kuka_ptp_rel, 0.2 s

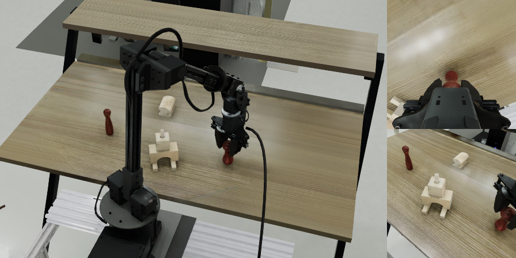R joints -26 6 31 1 53 1, 245 -123 56, -2 0 -100, -47 -88 1, 27. Camera -591 -293 839, 73 22 -65, 28 -96 0

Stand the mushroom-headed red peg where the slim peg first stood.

PTP_REL {A1 0.27, A2 0.86, A3 0.25, A4 0.03, A5 -1.22, A6 0.22}
GRIP(13.6)
